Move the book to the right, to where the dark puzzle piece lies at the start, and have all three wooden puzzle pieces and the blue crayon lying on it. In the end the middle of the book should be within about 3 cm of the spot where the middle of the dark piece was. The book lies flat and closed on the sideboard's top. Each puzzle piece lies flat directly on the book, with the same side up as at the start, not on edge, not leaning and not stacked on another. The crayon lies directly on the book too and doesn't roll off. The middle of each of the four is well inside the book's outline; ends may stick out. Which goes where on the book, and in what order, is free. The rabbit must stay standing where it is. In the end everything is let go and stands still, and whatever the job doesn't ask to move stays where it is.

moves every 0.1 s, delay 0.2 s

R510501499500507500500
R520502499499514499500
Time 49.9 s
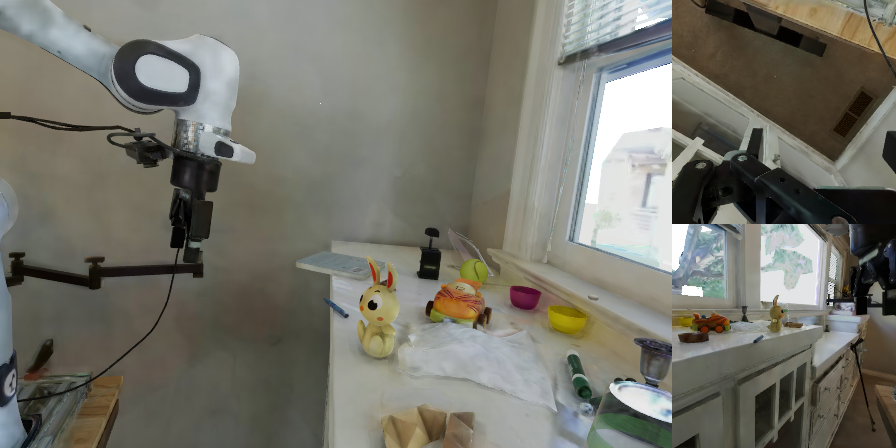C508 R439546407489599497443496582088e347454346

R539503498499526498488
R555503498498536498488
R567503498498543498483
R573503499497546498492
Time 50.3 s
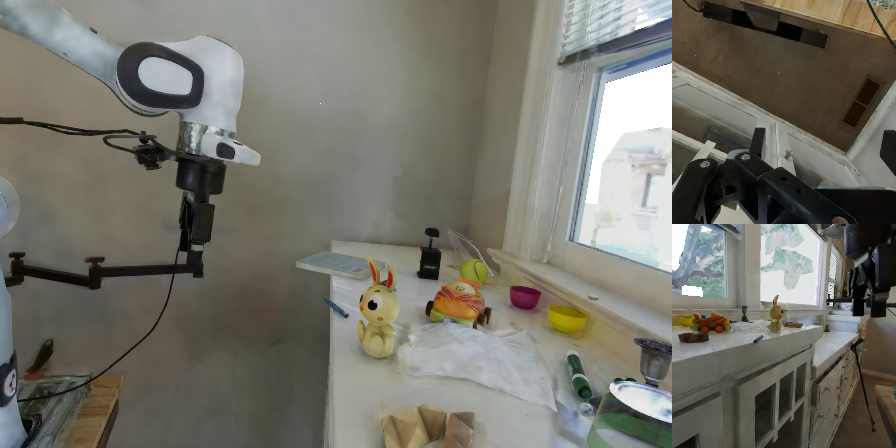C508 R446547406491600499461497592076e350452350

R575504501497547499485
R576505503497548499493
R577505503498548499486
R577505503498548499492
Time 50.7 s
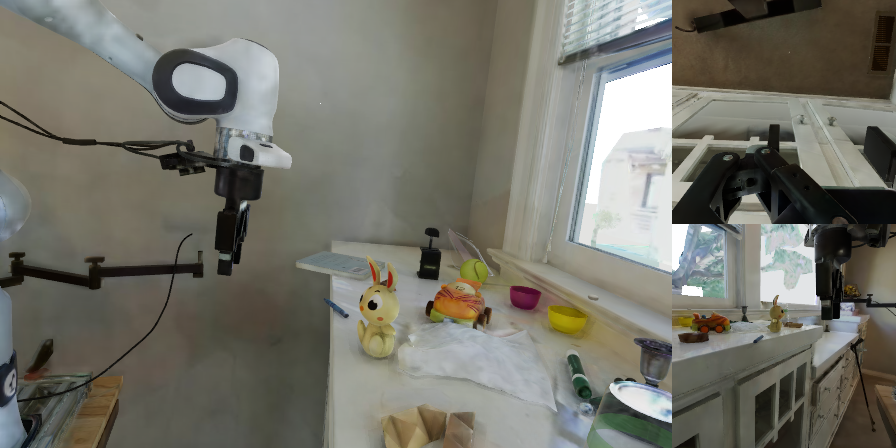C508 R465548404494600501506499600060e362446360

R577505502498548499486
R577505502497548498492
R577505501497547498487
R576505500497546498493
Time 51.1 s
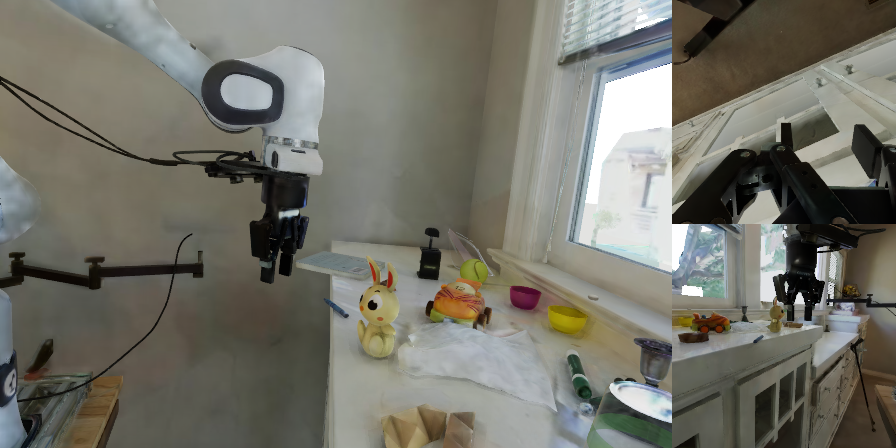C508 R485550403497600502553500585043e378443367

R566505500497540498491
R557504500497533499500
R539502501498521499500
R526500501498512499500
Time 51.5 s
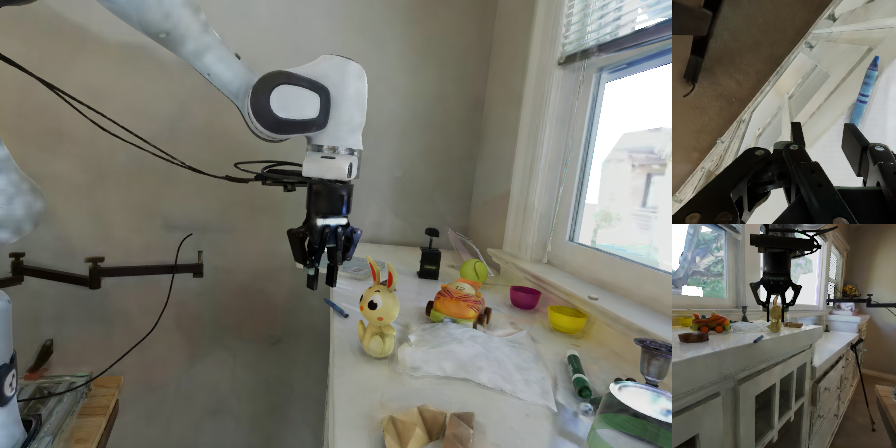C508 R502551402499600501583500556032e393443370

R516498501499506499500
R510496500498503499500
R508496500
R507496499
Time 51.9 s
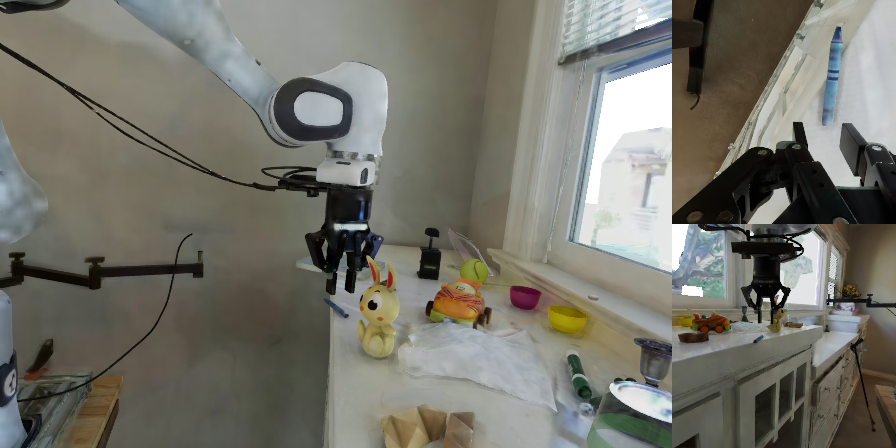C508 R507552403499600501588500548032e399444370

R505498499
R503499499
hold
hold
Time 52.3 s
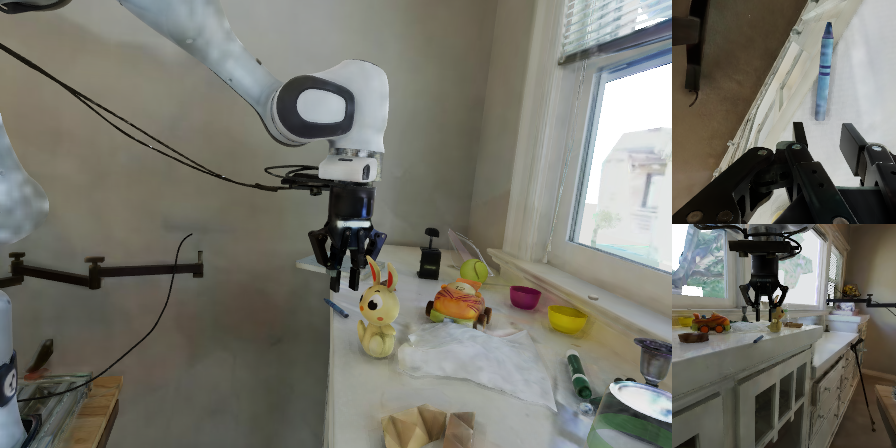C508 R509551403500600500588500547032e400444370

hold
hold
R498499499
R498499499
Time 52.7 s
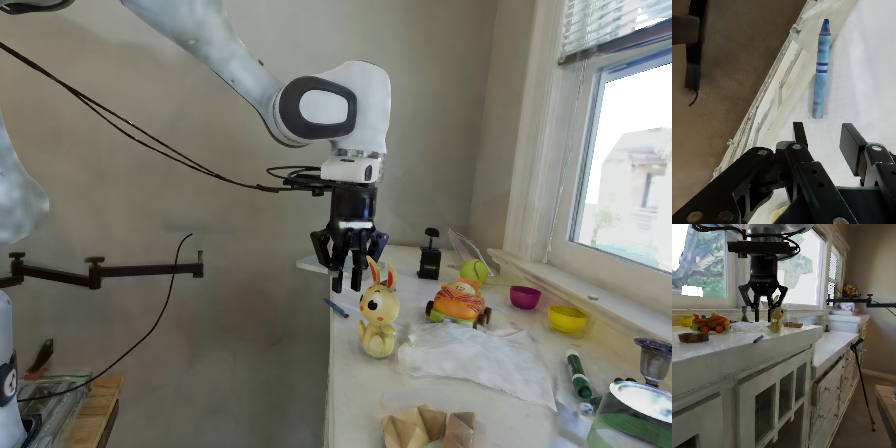C508 R509551403500600500588500547032e400444370

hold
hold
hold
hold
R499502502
